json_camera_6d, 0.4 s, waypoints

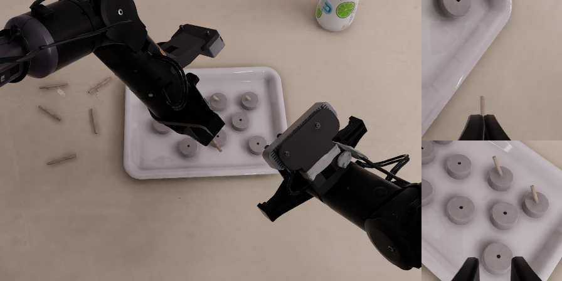R 93 10 639, -45 -32 83, 74 -66 14, 16. L -9 -9 644, 49 54 69, 60 36 -71, 3. Camera 696, 3 -42 -91
{"right": {"position": [0.093, 0.010, 0.639], "rotation": [-0.508, -0.675, -0.535, 0.736, -0.663, 0.138], "gripper": 0.016}, "left": {"position": [-0.009, -0.009, 0.644], "rotation": [0.632, -0.761, 0.146, 0.601, 0.362, -0.713], "gripper": 0.003}}

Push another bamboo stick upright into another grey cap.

{"right": {"position": [0.184, -0.013, 0.635], "rotation": [-0.292, -0.941, -0.173, 0.935, -0.319, 0.157], "gripper": 0.017}, "left": {"position": [0.021, -0.033, 0.670], "rotation": [0.648, -0.756, -0.086, 0.695, 0.634, -0.337], "gripper": 0.000}}
